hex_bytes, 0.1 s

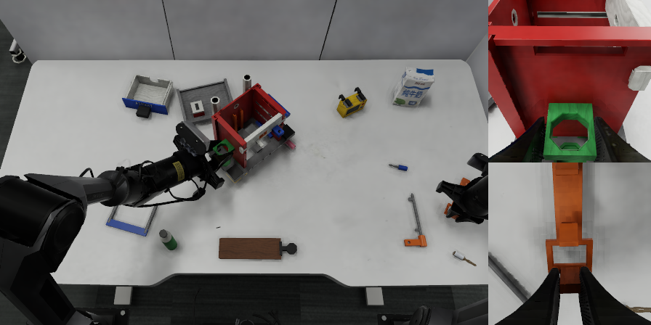R 455 793 252, -1 100 -1, 85 1 -53, 13. L -50 746 382, 66 49 57, 65 0 -76, 32. Camera 840, 0 90 43, 100 0 0

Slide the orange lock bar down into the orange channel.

83B7D57EE8118018B6FFF800800800800800800FFF
